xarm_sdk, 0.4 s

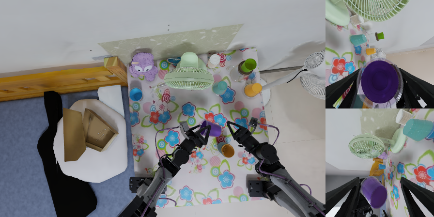R 325 -78 191, 71 68 -19, 0 -27 -96, 83. L 309 35 198, 72 -67 -14, -6 -27 96, 77. Camera 329 162 1057, 7 7 -99, 1 -100 -7
right.set_servo_cartesian([325.3, -78.5, 191.2, -101.0, -11.2, -43.9])
right.set_gripper_position(792)
left.set_servo_cartesian([309.3, 34.6, 198.3, 98.4, -13.7, 45.1])
left.set_gripper_position(726)

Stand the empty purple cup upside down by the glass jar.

right.set_servo_cartesian([303.4, -75.9, 212.4, -93.7, -3.7, -44.0])
right.set_gripper_position(794)
left.set_servo_cartesian([322.6, 28.5, 212.5, 92.9, -4.6, 46.8])
left.set_gripper_position(711)
